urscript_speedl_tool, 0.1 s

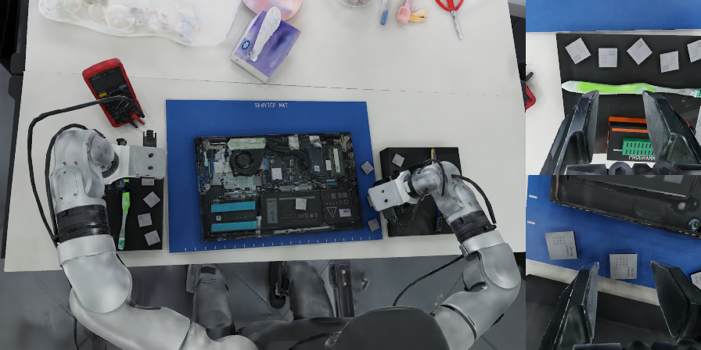R 418 829 132, -25 96 -10, -33 1 95, 39. L -93 733 142, 25 97 -1, 3 -2 -100, 34. Camera 858, 19 96 20, 98 -19 0

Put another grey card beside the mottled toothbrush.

speedl(in_tool([-0.009, 0.007, 0.026, 0.00, 0.00, 0.00]), a=5) # right
rq_move(136) # right
speedl(in_tool([0.000, 0.000, 0.000, 0.00, 0.00, 0.00]), a=5) # left
rq_move(151) # left
